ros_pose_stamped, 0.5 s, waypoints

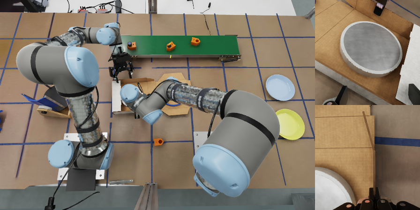R 245 72 39, 2 0 -100, -100 -9 -2, 4. L 437 160 44, -72 -15 -68, -47 82 32, 88. Camera -30 -29 987, 31 -1 -95, -1 -100 1
right_pose: {position: {x: 0.2451, y: 0.0723, z: 0.0388}, orientation: {x: -0.738, y: 0.674, z: -0.010, w: 0.006}}
right_gripper: {position: 0.0038}
left_pose: {position: {x: 0.4373, y: 0.1600, z: 0.0445}, orientation: {x: 0.295, y: -0.868, z: -0.049, w: 0.395}}
left_gripper: {position: 0.0876}

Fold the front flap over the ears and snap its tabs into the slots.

right_pose: {position: {x: 0.2455, y: 0.0726, z: 0.0391}, orientation: {x: -0.739, y: 0.674, z: -0.007, w: 0.006}}
right_gripper: {position: 0.0435}
left_pose: {position: {x: 0.4373, y: 0.1600, z: 0.0444}, orientation: {x: 0.296, y: -0.868, z: -0.049, w: 0.396}}
